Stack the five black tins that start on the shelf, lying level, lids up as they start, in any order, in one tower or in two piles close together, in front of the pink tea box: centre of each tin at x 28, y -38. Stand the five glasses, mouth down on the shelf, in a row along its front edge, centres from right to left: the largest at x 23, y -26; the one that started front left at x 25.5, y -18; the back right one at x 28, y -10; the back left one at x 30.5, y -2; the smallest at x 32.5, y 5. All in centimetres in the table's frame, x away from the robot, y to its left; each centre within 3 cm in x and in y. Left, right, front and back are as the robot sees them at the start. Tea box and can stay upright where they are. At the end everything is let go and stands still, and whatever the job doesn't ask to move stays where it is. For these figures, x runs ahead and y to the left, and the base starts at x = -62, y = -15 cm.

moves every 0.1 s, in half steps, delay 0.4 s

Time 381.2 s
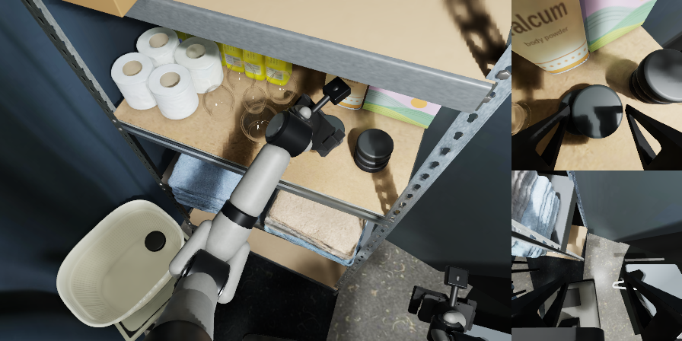C562 R593741285516583554596500472089e558682184 L529676368553578535556500417089e466650278

hold
L502498500500500502495
L500502500500500502495
L500500500500500500495
L498498500500500500495
L498496502500500500495
L498496502500500500495
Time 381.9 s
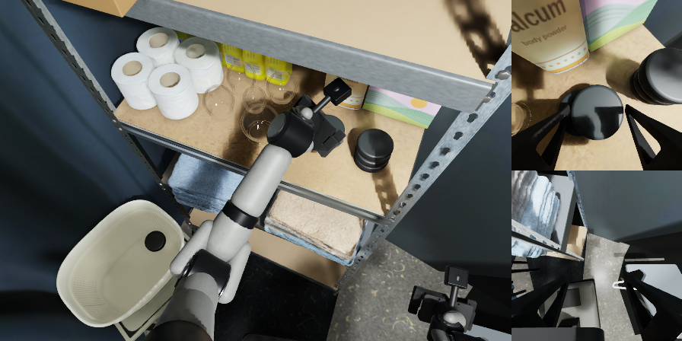C562 R593741285516583554596500472089e558682184 L529677368552578535555500417085e466650278

L507490495500500500495
L519480489500500500495
L519466489500500500495
L513450494502500500495
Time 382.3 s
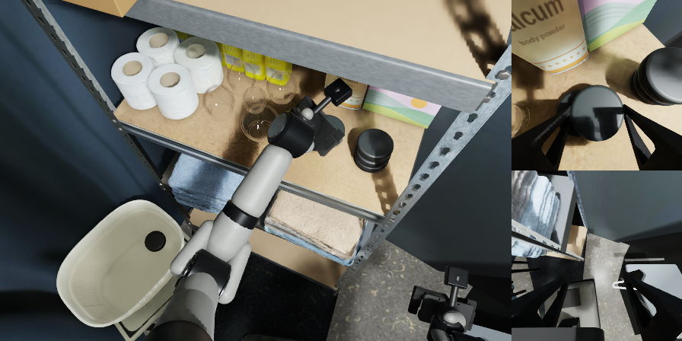C562 R593741285516583554596500472089e558682184 L529677368552578535555500417078e466650278

L510434497502500498508
L513428494
L533438479
L556448466500504498500
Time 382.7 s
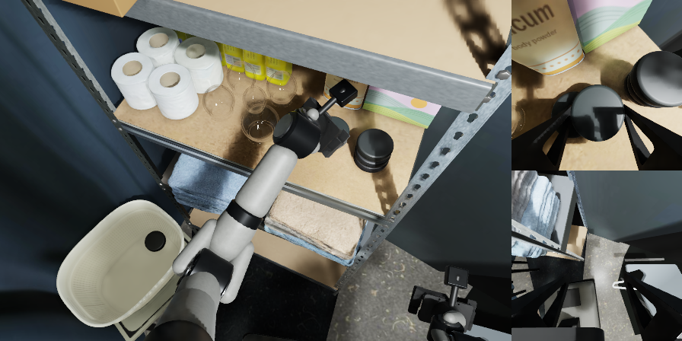C562 R593741285516583554596500472089e558682184 L532673366551579535556501417078e467648279

L584468449
L589476447
L579488448
L558500457
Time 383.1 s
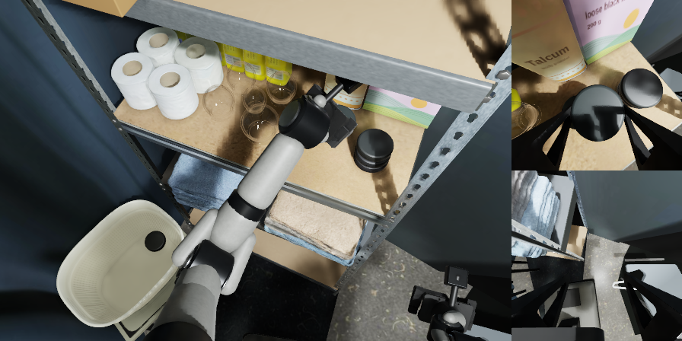C562 R593741285516583554596500472089e558682184 L537663363551578535555500417078e470645281

L527518476
L508528489
L501524496
L502518498
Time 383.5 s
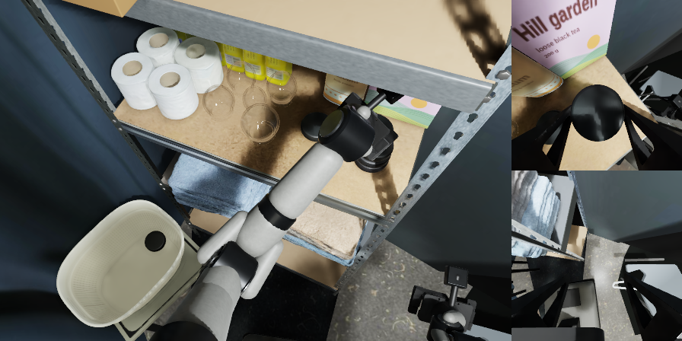C562 R593741285516583554596500472089e558682184 L552661354553578535554501416078e478646280

L502506500
hold
hold
hold
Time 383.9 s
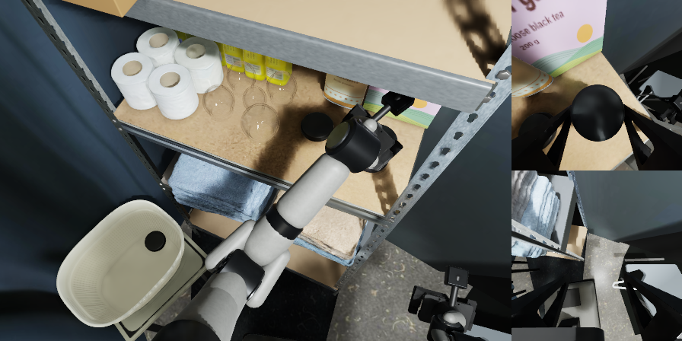C562 R593741285516583554596500472089e558682184 L553666352552578534555500416078e480649278

L502498498500498500514
L500498498500498500512
L500498498500500500509
L500496500
hold
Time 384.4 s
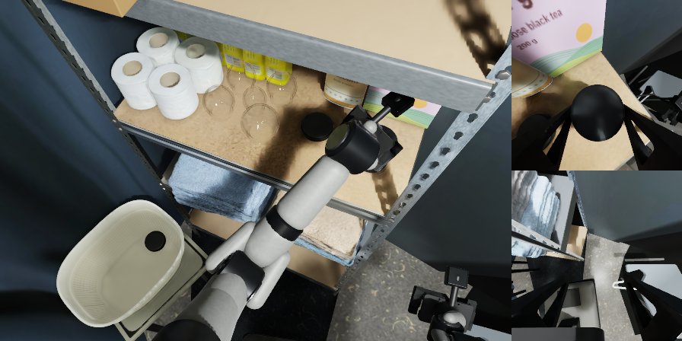C562 R593741285516583554596500472089e558682184 L553667353552578535555500417081e480650277

hold
L489484492
L477470483
L459468484500504500500
L449472485500510500500
L434486506498512500500
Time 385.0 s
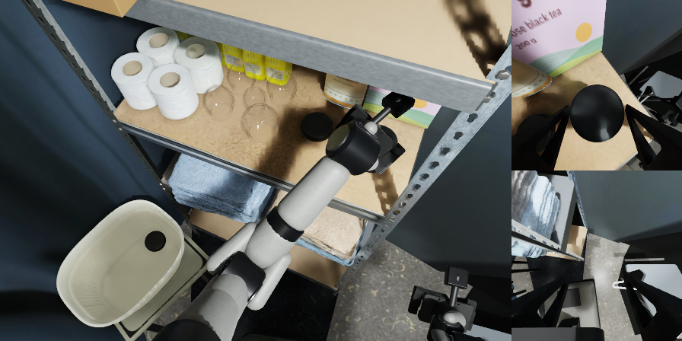C562 R593741285516583554596500472089e558682184 L553666352552578535555501417089e478650278

L425496523496512503500
L413502557497512507500
L414508573497514508500
L416512585496510511500
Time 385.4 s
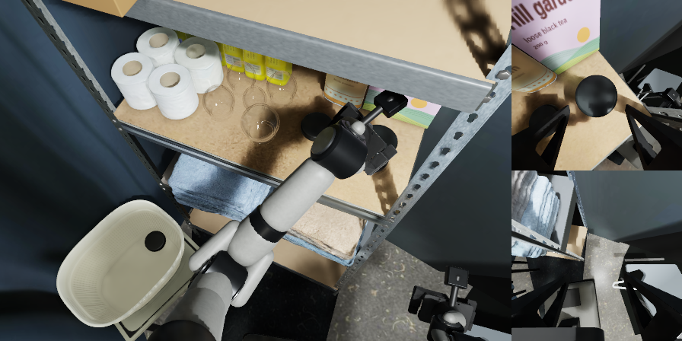C562 R593741285516583554596500472089e558682184 L546661348555577531549500413089e470647279

L423512584496510513500
L445504569496508511500
L458496555497504508500e507442517
L478492530
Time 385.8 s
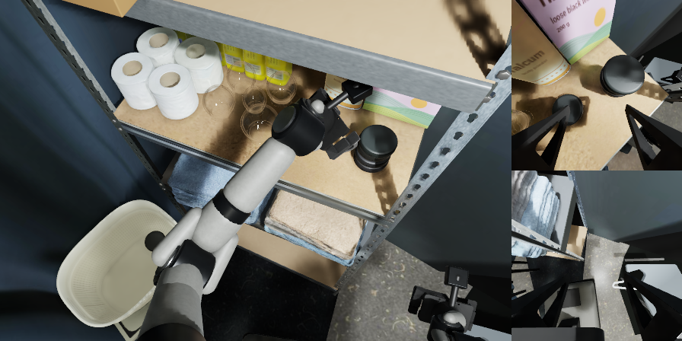C562 R593741285516583554596500472089e558682184 L530663361554581525541500409089e460639282

L497488508
L506492499
L504496497
L504496497
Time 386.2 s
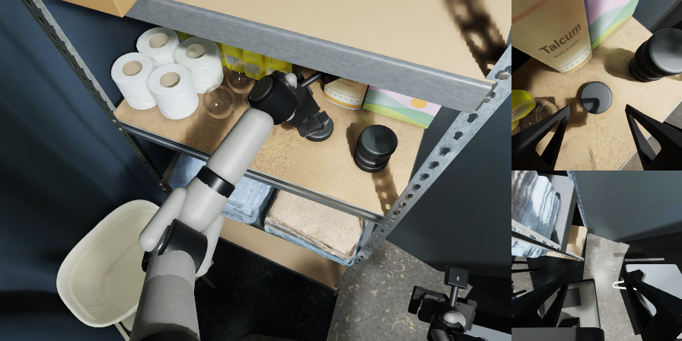C562 R593741285516583554596500472089e558682184 L519665373548585522539501408089e459630285

L504496497
L504496499
L502496500
L502496500
hold
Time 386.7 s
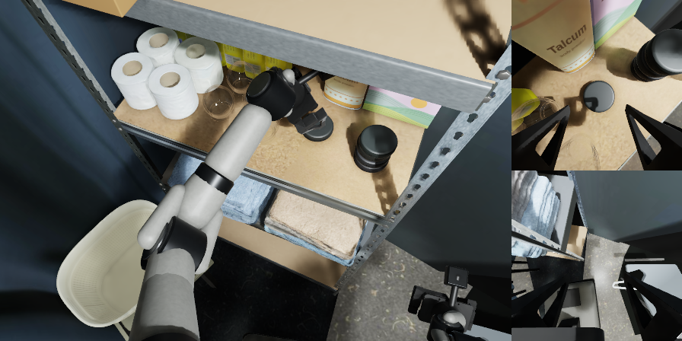C562 R593741285516583554596500472089e558682184 L520664373549585521539501408089e459629285

hold
L506518501
L510540503
L509554505
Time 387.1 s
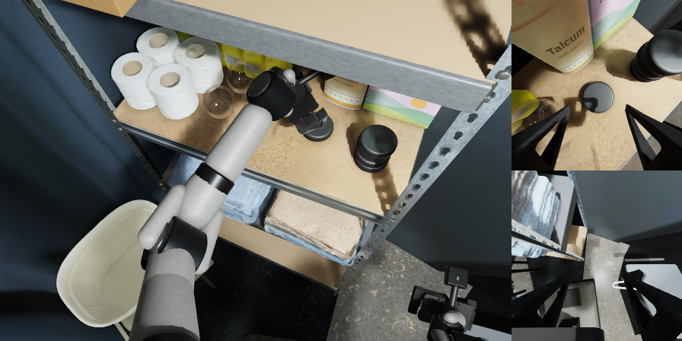C562 R593741285516583554596500472089e558682184 L520664373549585521538501408089e460629285

L501558504
L499546504
L501528506
L499522506
L497522507
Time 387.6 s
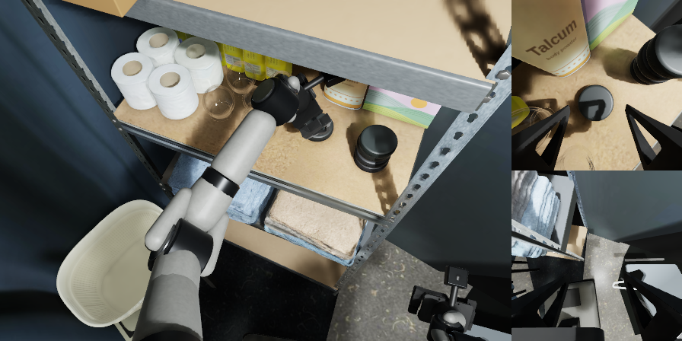C562 R593741285516583554596500472089e558682184 L523672372550584520537500407089e461632285

L497522505
L497522505
L495518507
L495518507
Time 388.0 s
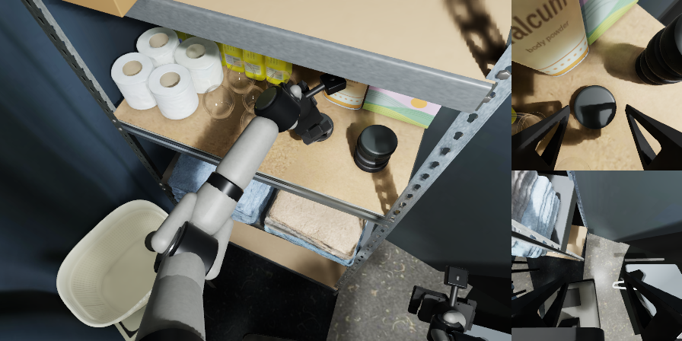C562 R593741285516583554596500472089e558682184 L524676373550584519536500407089e463634284

L495518507
L495512505
L495506505
L493504505
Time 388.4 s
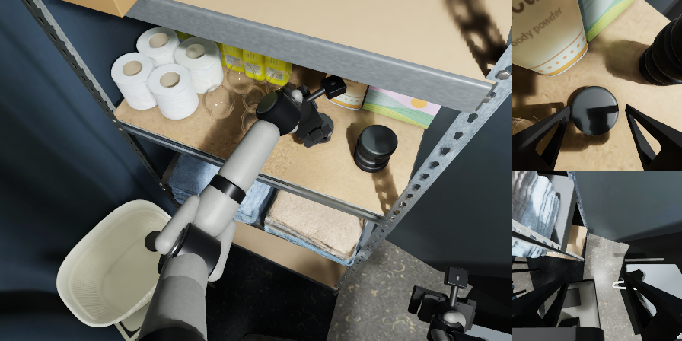C562 R593741285516583554596500472089e558682184 L525680373550584519536500407089e464635284

L493502505
L493504505
L493502505
L494502503
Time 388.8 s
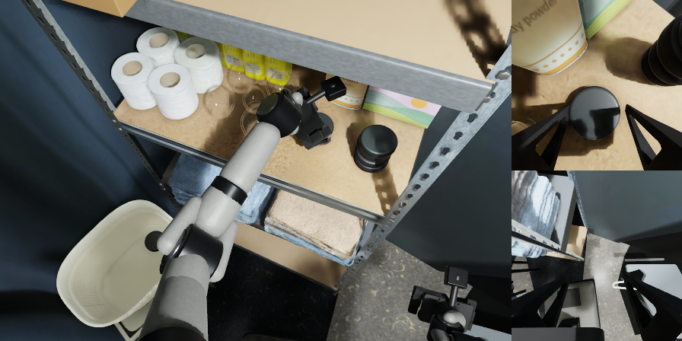C562 R593741285516583554596500472089e558682184 L525681373550584519536500407089e464636284

L496500503
hold
hold
hold
hold
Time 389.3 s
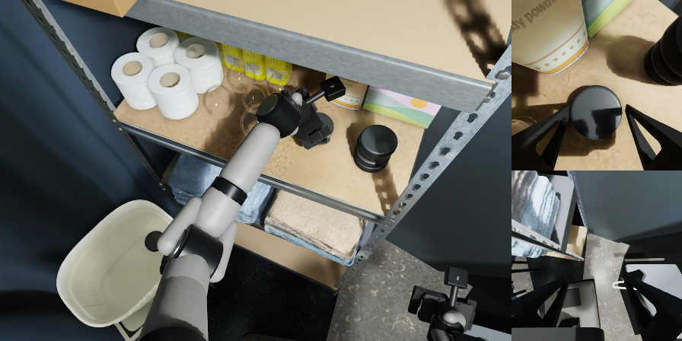C562 R593741285516583554596500472089e558682184 L524681373550584520537500407089e464636284

L500498500500502498495
L500498500500502498495
L500498498500500500495
L500500498500500500495
L500500498500500500495
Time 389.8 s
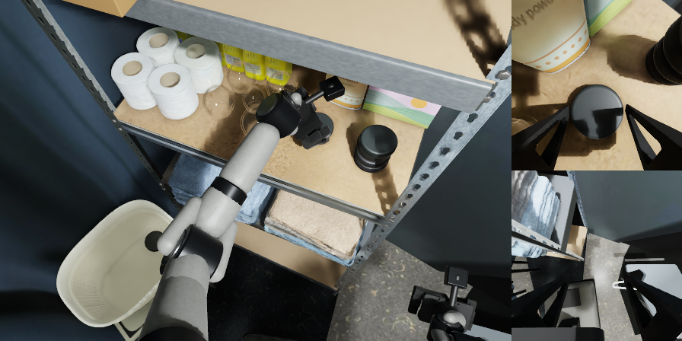C562 R593741285516583554596500472089e558682184 L524681374550584521537501407088e464636284

L500496498500500500495
L500496500500500500495
L502494500500500500495
L500496500500500500495
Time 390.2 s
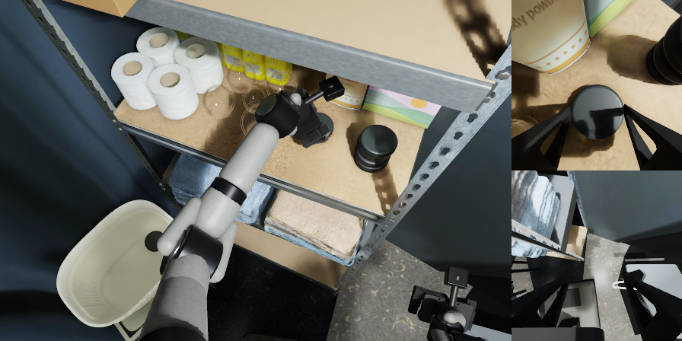C562 R593741285516583554596500472089e558682184 L524682374550584520537501407080e464636284

L498498500500500500495
L502476498500500500508
L504456497
L510426486500498500500
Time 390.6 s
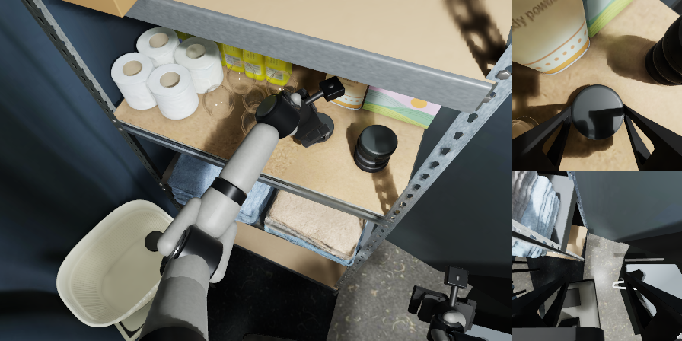C562 R593741285516583554596500472089e558682184 L524682374550584521537501407078e464636284

L519408475500498498500
L539410464504500489500
L549426459508500485500
L560456455504500487500
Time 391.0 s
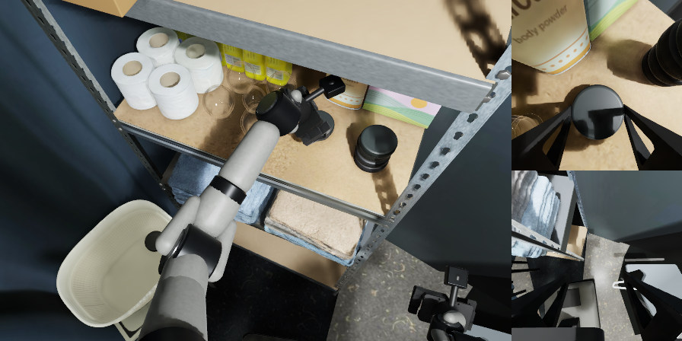C562 R593741285516583554596500472089e558682184 L524675373549584521539500408078e463635284

L561478459501498492500
L565488462499502496500
L569490462500504500500
L556496468499502504500
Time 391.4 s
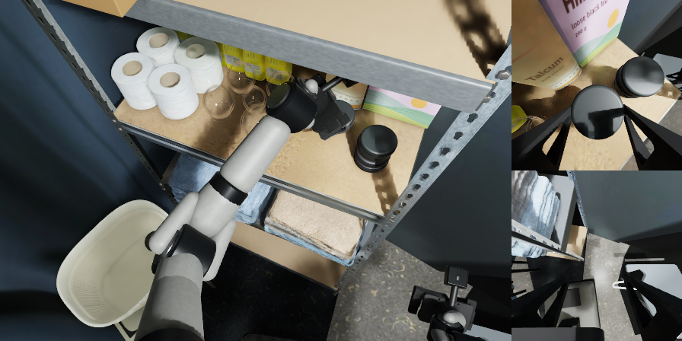C562 R593741285516583554596500472089e558682184 L534660365555580525539501408078e463635284

L552494470499504506500
L545486473497502510500
L541478476498502512500
L527488488499500508500
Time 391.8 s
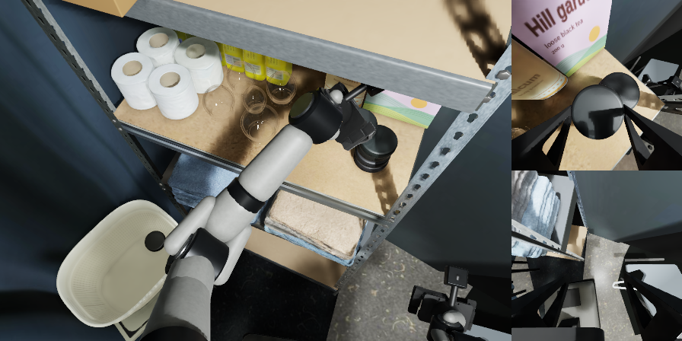C562 R593741285516583554596500472089e558682184 L545660357556580523539499408078e468636284

L514504496
L500520502
L496528501
L500516500e496496501
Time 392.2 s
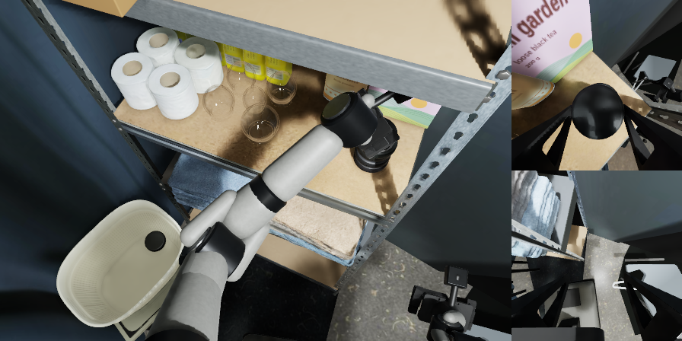C562 R593741285516583554596500472089e558682184 L553657352551583520537500407078e473633285

L502504502e496490503
hold
L495502505
L497500505
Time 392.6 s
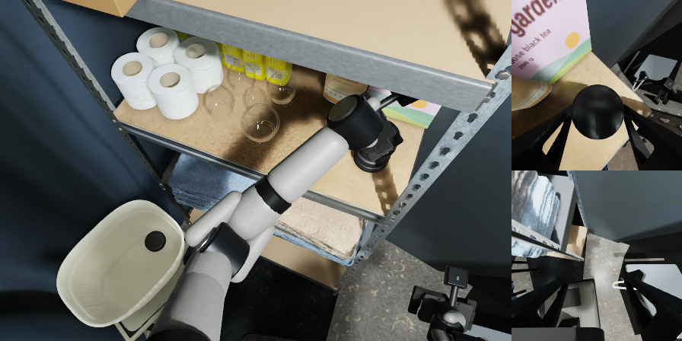C562 R593741285516583554596500472089e558682184 L553661352551584521538500408078e474634285

L497500505
L496500503
hold
hold
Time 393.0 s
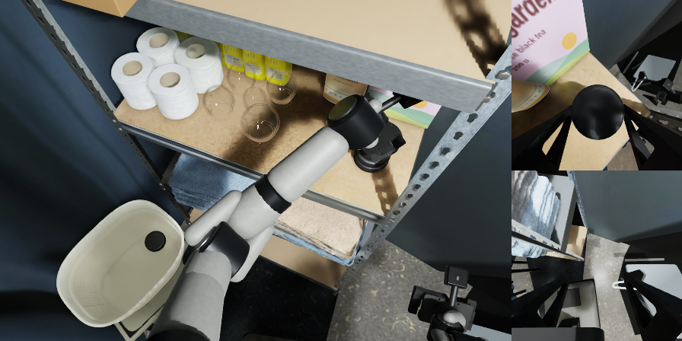C562 R593741285516583554596500472089e558682184 L554661352551584520537499407078e474633285

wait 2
L500500500500500500514
L500498500500502500512
L502496500500502500508
hold
L502496500
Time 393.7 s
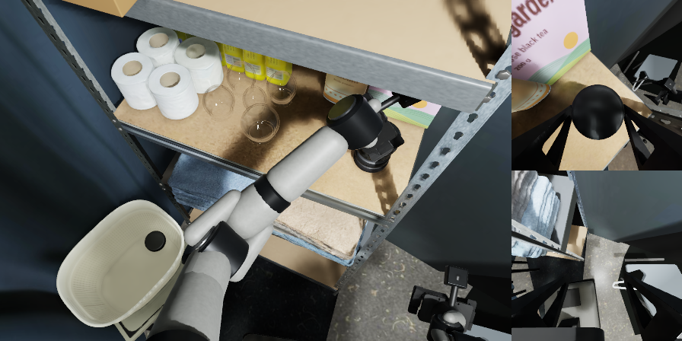C562 R593741285516583554596500472089e558682184 L554661352551584520538500407080e474633285

L502496500
L493486495
L482478490
L468488487502498498500
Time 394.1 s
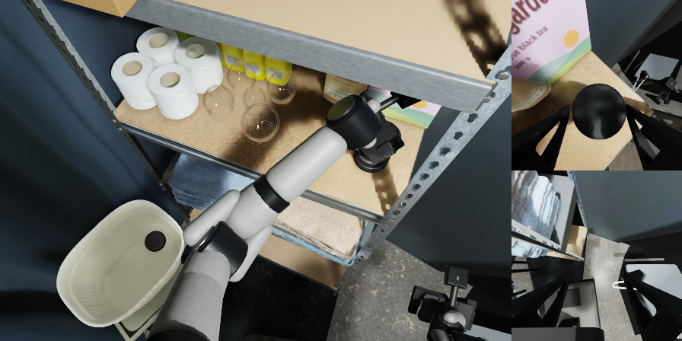C562 R593741285516583554596500472089e558682184 L553662352550584521537500407089e473633285

L459504484501498496500
L437522481501494492500
L411530485501490490500
L390522492504486487500
L380514498504484487500
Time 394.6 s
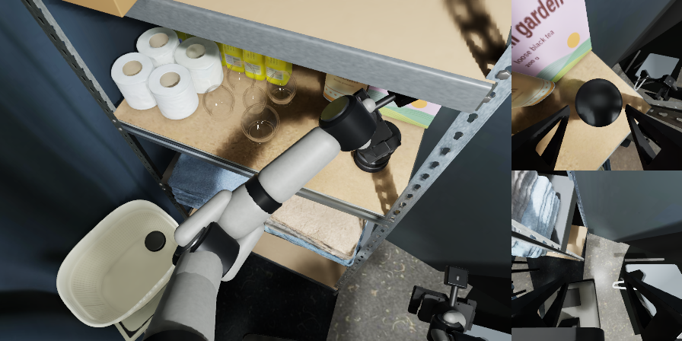C562 R593741285516583554596500472089e558682184 L550658350552583522536502407089e469634284

L376504506504482489500e414538450
L382496507506482489500
L383488515508482489500
L386490519506482489500
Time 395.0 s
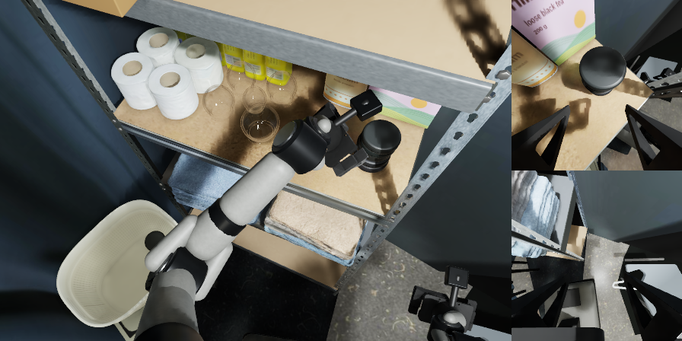C562 R593741285516583554596500472089e558682184 L531661348558577528543501410089e453646277

L390492522506484489500
L394490524506486487500
L401494529506486487500e464506465
L406496534506486489500e470502472
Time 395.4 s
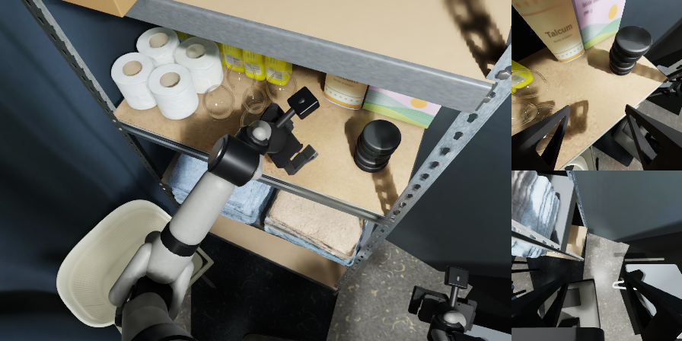C562 R593741285516583554596500472089e558682184 L507658352560570540555501416089e440653267

L418502536505486493500
L434504530503490495500
L471502512
L492504501
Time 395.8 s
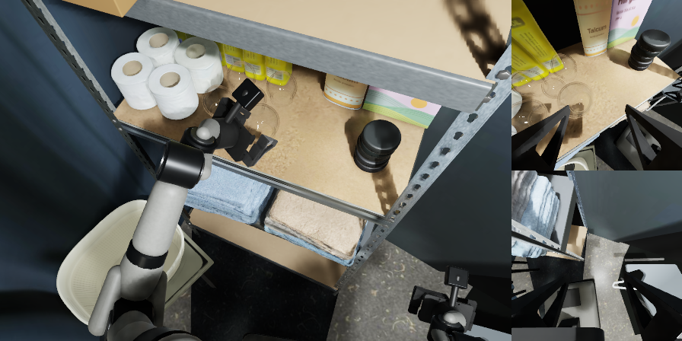C562 R593741285516583554596500472089e558682184 L487655358562561550562501422089e434655261

hold
hold
L511514508
L521530517
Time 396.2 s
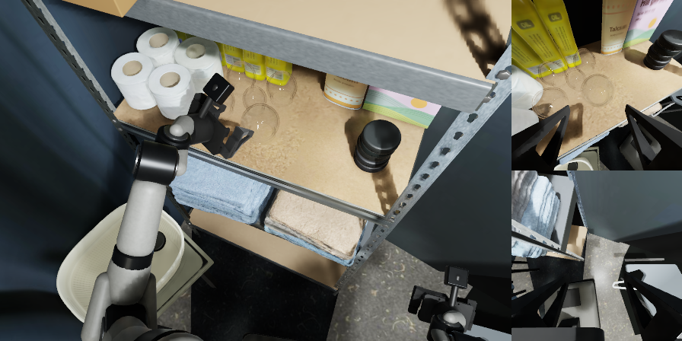C562 R593741285516583554596500472089e558682184 L479656363560559554566501425089e432656259

L528540522
L524530523
L517522522
L511508517
L510506513
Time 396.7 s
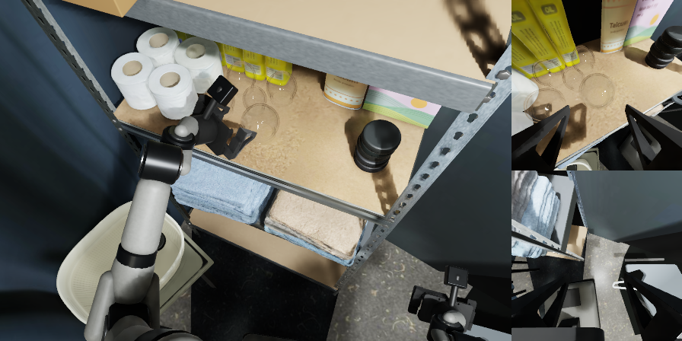C562 R593741285516583554596500472089e558682184 L481662365560560553566500425089e434657260

L510508513
L510508511
L508506511
L508504511
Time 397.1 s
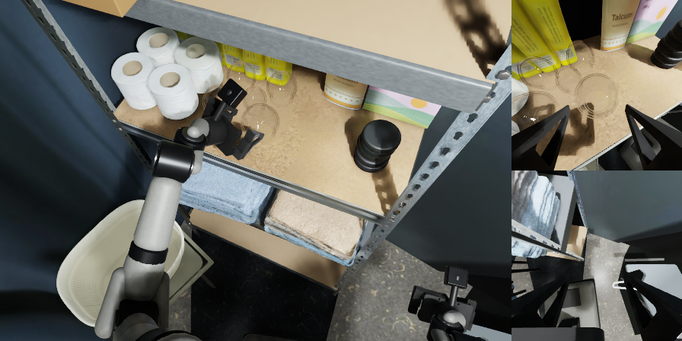C562 R593741285516583554596500472089e558682184 L484666367560560553566500425089e436658261

L508506511
L507506509
L505500507
L503496506
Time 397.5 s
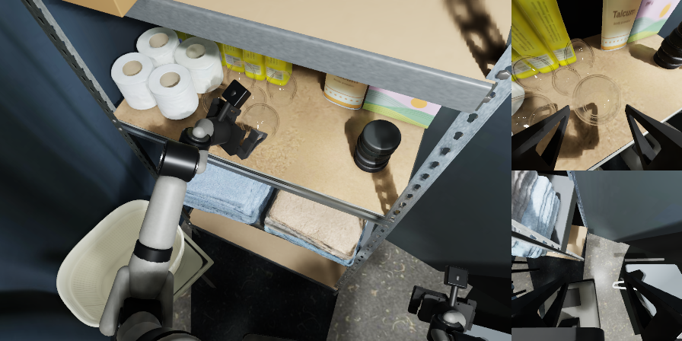C562 R593741285516583554596500472089e558682184 L486669369561560553566500425089e438658262

L501494506
L501494504
L501496504
L501496504
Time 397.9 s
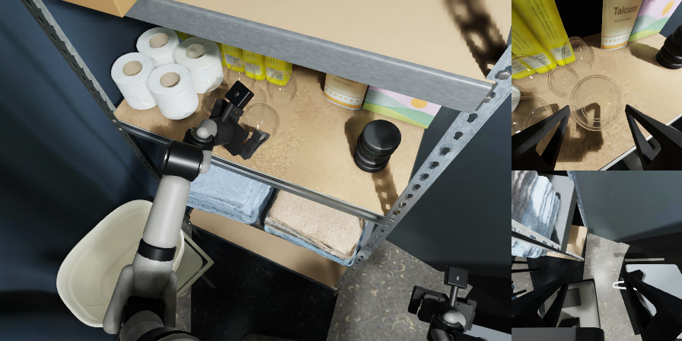C562 R593741285516583554596500472089e558682184 L487670370561559553566500425089e439658262

L500496502
hold
hold
L500496500500500498495
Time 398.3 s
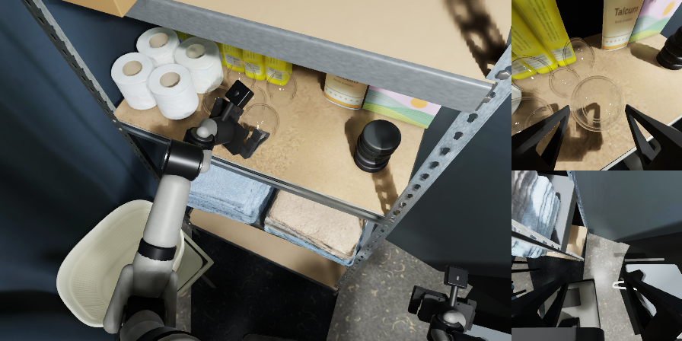C562 R593741285516583554596500472089e558682184 L487670370560559553566500425089e439658262

L500498500500500498495
L500498500500500500495
L500498500500500500495
L498498500500500500495
L498498500500500500495
L500498500500500500508
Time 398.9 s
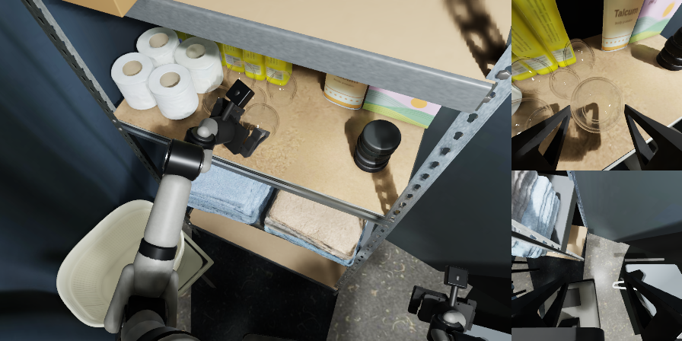C562 R593741285516583554596500472089e558682184 L487670370560559554566500425084e439658262

L500498498
L512486484
L524472472
L552460452
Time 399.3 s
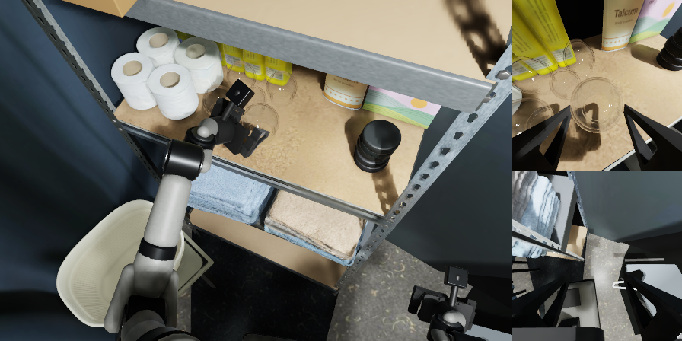C562 R593741285516583554596500472089e558682184 L487670370560559554566500425083e439659262

L572456439
L592466426
L590474426
L588484427
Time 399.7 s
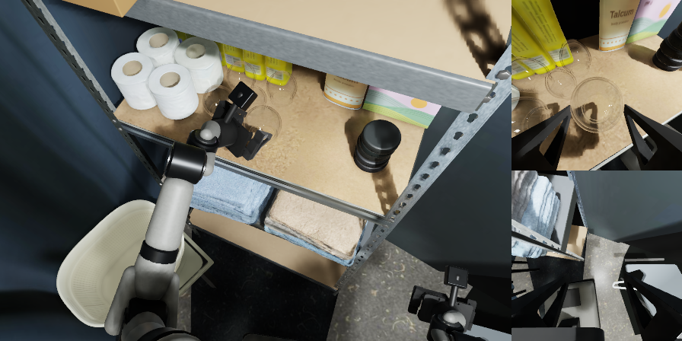C562 R593741285516583554596500472089e558682184 L489668367559560554567500426083e440660261

L589490429
L577502434
L566510440
L539520462
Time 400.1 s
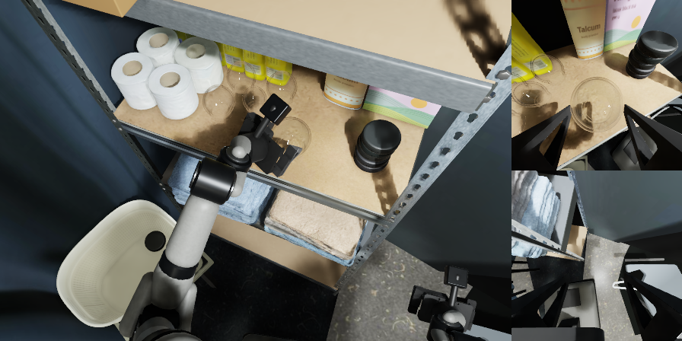C562 R593741285516583554596500472089e558682184 L508663351560560553566501425083e446665259

L519524479e495508480
L503518495e484500488
L500514500
L496508503
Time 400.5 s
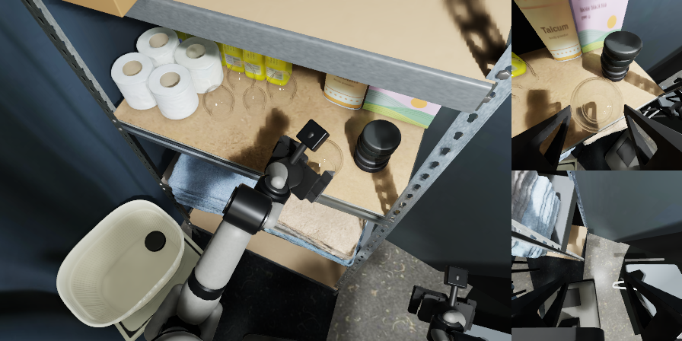C562 R593741285516583554596500472089e558682184 L521666340560560553566500425083e452670255

hold
hold
hold
L500500498500500500514
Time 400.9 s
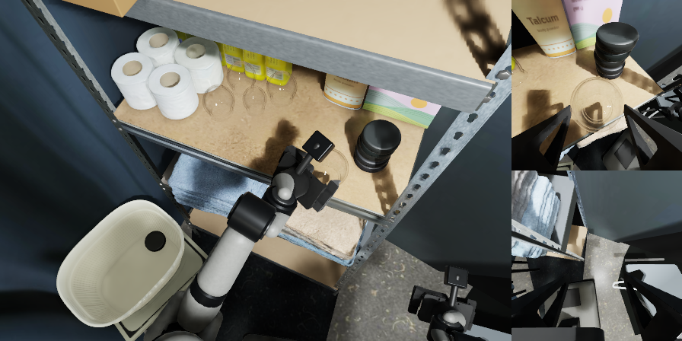C562 R593741285516583554596500472089e558682184 L523670338561559553566500425083e451672253

L500500498500500500508
L498498500500500500506
hold
L502496500
L500496500
